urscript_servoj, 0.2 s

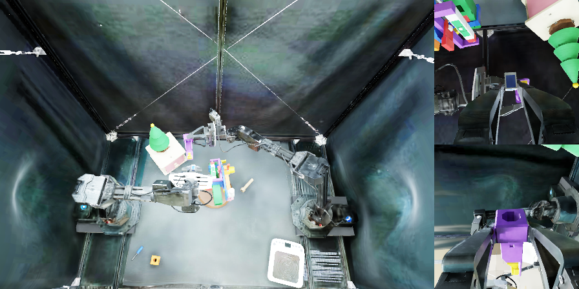R joints -38 24 -10 -76 -48 161, 251 118 343, -14 99 0, 0 0 -100, 35. L joints -5 4 -15 42 101 94, 116 95 354, 66 -1 -75, 3 100 1, 13. Camera -217 19 1256, 44 -1 -90, 1 -100 2
servoj([-0.6694, 0.4137, -0.1774, -1.3287, -0.8295, 2.8087]) # right
rq_move(111) # right
servoj([-0.0957, 0.0717, -0.2544, 0.7327, 1.7586, 1.6427]) # left
rq_move(204) # left

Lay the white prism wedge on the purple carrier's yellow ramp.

rq_move(255) # right
servoj([-0.0437, 0.0876, -0.2931, 0.7716, 1.7876, 1.6485]) # left
rq_move(255) # left
